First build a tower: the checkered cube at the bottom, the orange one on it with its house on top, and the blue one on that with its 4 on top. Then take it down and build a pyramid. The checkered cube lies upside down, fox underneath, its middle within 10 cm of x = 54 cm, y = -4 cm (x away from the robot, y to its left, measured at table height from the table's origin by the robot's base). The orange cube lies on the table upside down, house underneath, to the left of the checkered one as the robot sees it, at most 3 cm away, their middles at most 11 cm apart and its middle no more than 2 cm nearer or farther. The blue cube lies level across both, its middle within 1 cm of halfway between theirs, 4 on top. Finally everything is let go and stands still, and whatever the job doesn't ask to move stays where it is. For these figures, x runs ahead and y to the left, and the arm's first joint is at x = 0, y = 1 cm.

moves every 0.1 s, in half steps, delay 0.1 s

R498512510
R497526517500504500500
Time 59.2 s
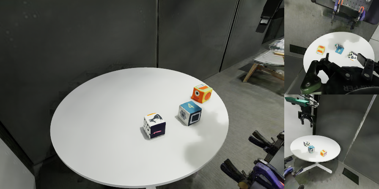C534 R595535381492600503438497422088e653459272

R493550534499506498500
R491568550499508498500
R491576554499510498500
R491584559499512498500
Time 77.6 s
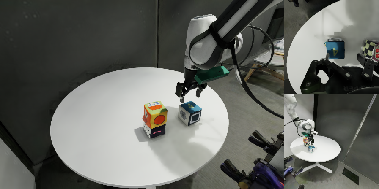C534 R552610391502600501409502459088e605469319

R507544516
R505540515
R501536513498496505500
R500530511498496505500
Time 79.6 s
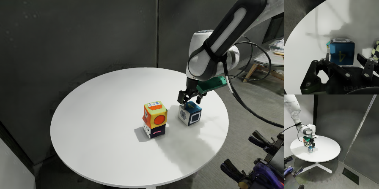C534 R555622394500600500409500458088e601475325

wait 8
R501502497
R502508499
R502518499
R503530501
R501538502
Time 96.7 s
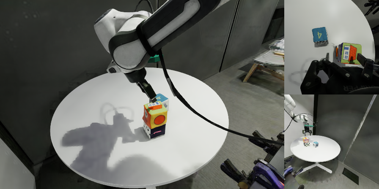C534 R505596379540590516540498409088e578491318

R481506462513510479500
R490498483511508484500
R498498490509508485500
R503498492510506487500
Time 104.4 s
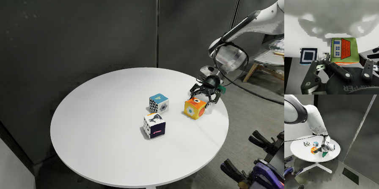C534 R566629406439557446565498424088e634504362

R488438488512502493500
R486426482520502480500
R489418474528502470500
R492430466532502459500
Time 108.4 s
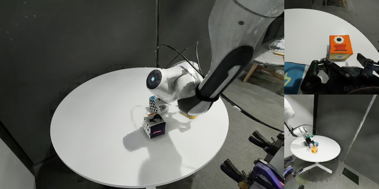C534 R556623400554570546565499424088e577489312

R502496495
R504500494
R504502494
R504502494
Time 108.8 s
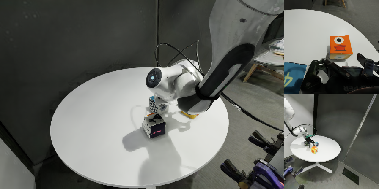C534 R556622400554570546565500424088e577488312

R502502495
hold
hold
hold
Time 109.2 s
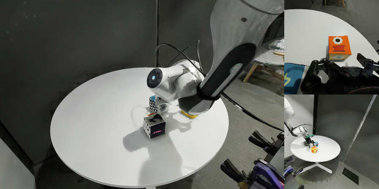C534 R556622399554571545565499424088e577488312

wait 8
R497504503501498502500
R494504507501496502500
R493506510500494500500
R494506511500492500500
R496506511500492500500
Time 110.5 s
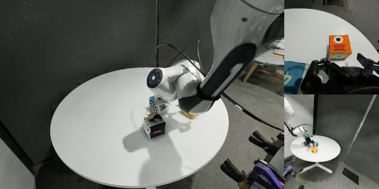C534 R555622399553571546566500425088e577488312

R498506510
R502508510
R506510513
R513518518
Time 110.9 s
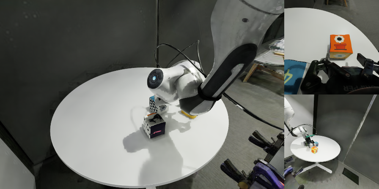C534 R555622399552571547567500426088e577488312

R518526525
R522532530
R524538533
R518534531
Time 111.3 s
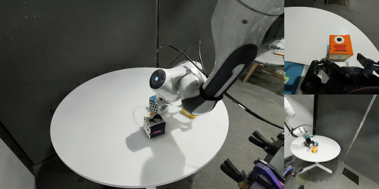C534 R557624400552572547567500426088e577488313

R515530528
R508522523
R503516521
R500510520504498498460
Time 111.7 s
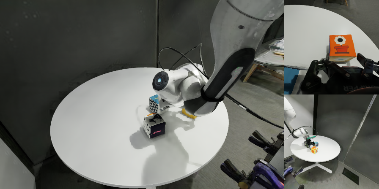C534 R559627402552572546567499426088e577490314

R500508520504498498460
R500502520501498502460
R500494520498498505460
R501482517489500514460
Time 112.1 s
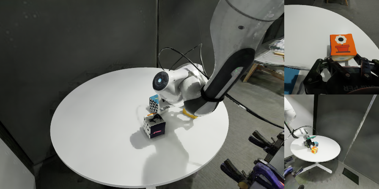C534 R559627402551572546567500426071e578489315

R499472513480500524460
R501468506469502533460
R501470493462504539490
R500472485460506542490
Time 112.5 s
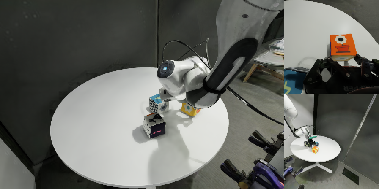C534 R558625406542582538567500426071e584485319

R497476479460504544490
R494480476460504544490
R494484476460504544490
R494488476460504544490
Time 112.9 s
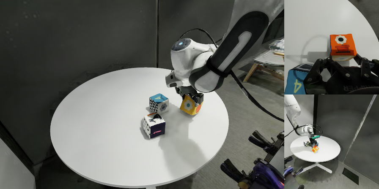C534 R558622405524595520565500424071e596479326

R493490479462502543490
R494492481463502545490
R494494481463502545490
R492496482465504544490
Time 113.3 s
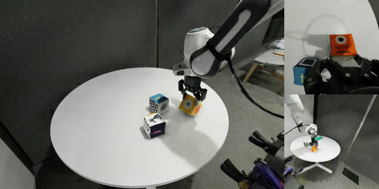C534 R557620403502600501563500423071e607476332

R491500480465504544490
R490502478463502545490
R487504475463502545490
R481510476461502546490
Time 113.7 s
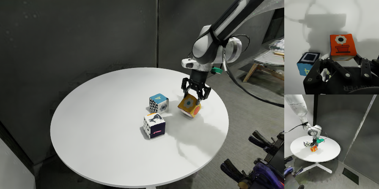C534 R557619402483598488562501421071e615476337

R471514478461502546490
R456520474462502547490
R446522471463502549490
R441526469465504548490
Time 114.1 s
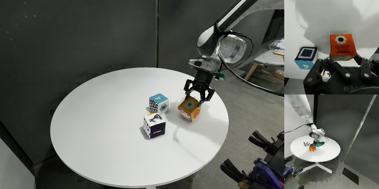C534 R556621397462588471560499420071e624480344

R441528469466504548490
R449530479473504538490
R457532486479502531490
R465528496486502522490
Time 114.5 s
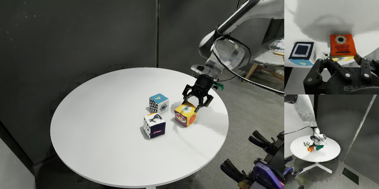C534 R552624393448576461559499419071e628486351

R471528498492500517490
R473524499494500511490
R475522498496500511490
R477520497495500509490
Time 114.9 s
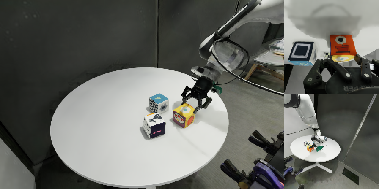C534 R550625393445573459559499419071e630489353

R479518496497500508490
R481518497497502508517
R481516497497502508517
R482508495496500506517
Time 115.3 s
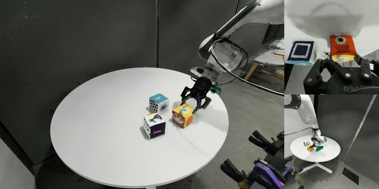C534 R549626393444572459559499419077e630490354

R485496491497500503511
R481466487505502496500
R476438480510502489500
R464428474521504473500
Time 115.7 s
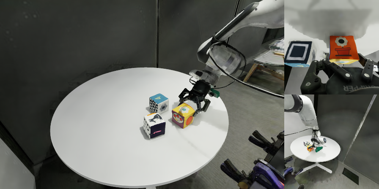C534 R546627391443571458559500420088e628490354

R461426467527506462500
R454438461533510450500
R453450457535510445500
R459464461536512443500
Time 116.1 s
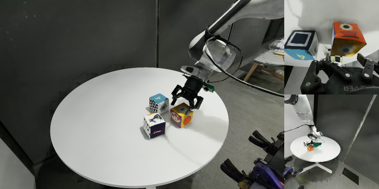C534 R537622387452581467558500418088e620484347

R460470469536514443500
R462474478537516444500
R460474483537518446500
R454470485536518449500
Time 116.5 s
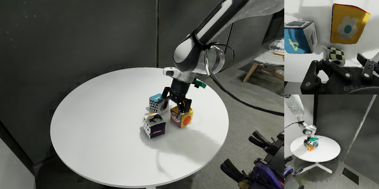C534 R526621380480597484554497416088e604479334

R446468491535520452500
R444468492533520450500
R441470495532520449500
R438476499531520447500
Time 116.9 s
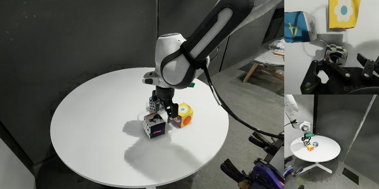C534 R517619374503600499549497413088e591481323

R435482502531518447500
R452486515527516462500
R454488520526514464500
R462488523525514467500
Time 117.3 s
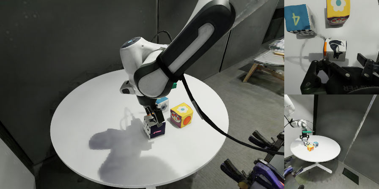C534 R509619370525597508544496410088e579488317

R464482522525514467500
R468480521522512475500
R471486519520510476500
R478488520520510476500
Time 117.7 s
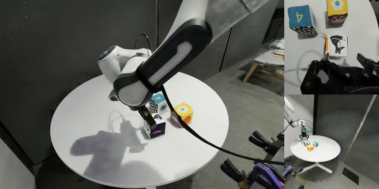C534 R505619369537592512541495409088e573496315

R484490523520510476500
R484490523521508478500
R486486522520508485500
R491486524518506487500
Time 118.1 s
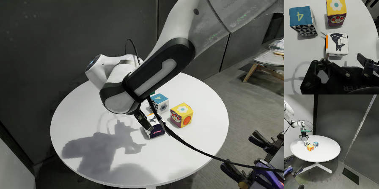C534 R502622369547587515539495408088e567506314

R497486523518506487500
R502486523518506487500
R501482522517506490500
R498478521515506494500
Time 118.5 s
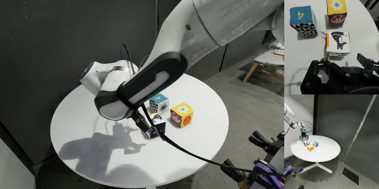C534 R502624369551584517539495408088e565511314

R500472520514506496500
R500468520514506496500
R502468519514506496500
R504468518512504497500
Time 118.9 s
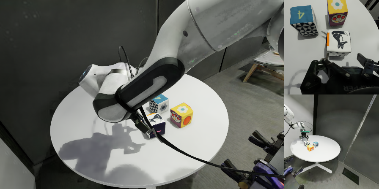C534 R502624370552583518538496408088e564513314

R502474514510504498500
R503482507506502499500
R503488503
R504494498
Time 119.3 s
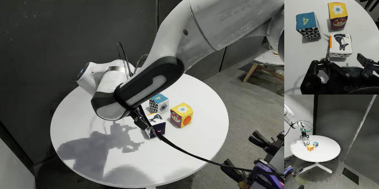C534 R502621372553582521537500407088e564513313

R504494498
R503494497
R503496497
R505496496
R505498496
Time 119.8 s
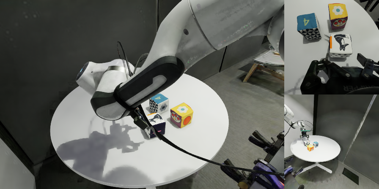C534 R501621372553582521537500407088e564513313

R505500496
R503502497
hold
hold
